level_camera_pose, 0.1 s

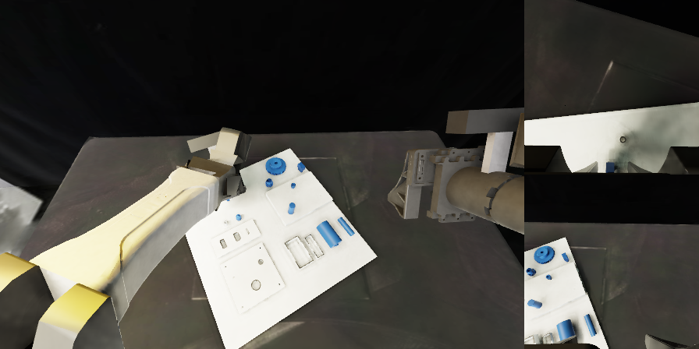R 261 345 182, -6 69 73, 100 1 7, 74. L -100 515 293, -23 78 58, 93 -1 37, 33. Camera 553, -1 83 56, 100 1 0
R565586296494569573600501507074 L475629323477578558593499537033

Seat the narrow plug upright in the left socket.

L475630322477579557593500538034
